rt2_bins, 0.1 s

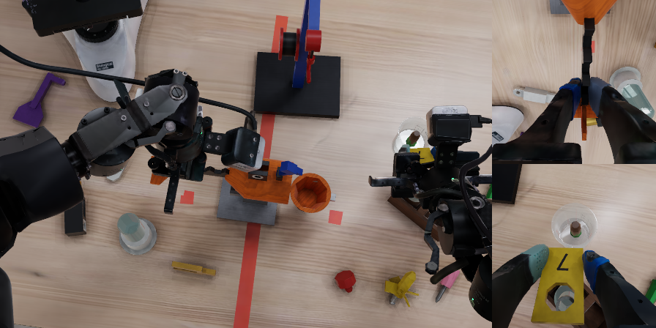R 372 -214 92, 67 10 -73, 14 -99 0, 33. L 307 91 108, 0 -1 -100, -100 2 0, 6. Camera 56 -18 910, 31 4 -95, 12 -99 0

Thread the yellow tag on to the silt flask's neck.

0 127 129 127 128 128 128 255 128 128 128 128 128 128 255
